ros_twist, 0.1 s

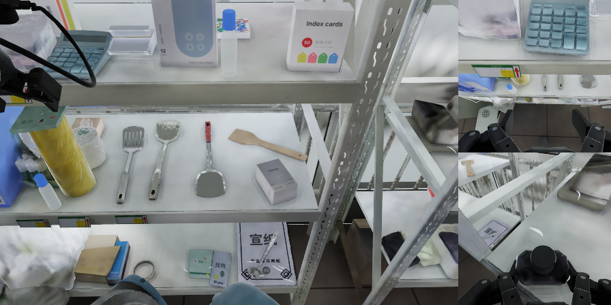R 478 -746 505, 65 41 -65, 53 -85 -1, 66. L 370 343 903, 49 3 -87, 3 -100 -2, 87. Camera -112 1 1228, 74 -2 -67, -2 -100 0

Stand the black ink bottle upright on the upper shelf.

right_twist: {linear: {x: -0.109, y: 0.083, z: 0.139}, angular: {x: 0.02, y: -0.05, z: -0.06}}
right_gripper: {position: 0.026}
left_twist: {linear: {x: 0.000, y: 0.000, z: 0.000}, angular: {x: 0.00, y: 0.00, z: 0.00}}
left_gripper: {position: 0.088}
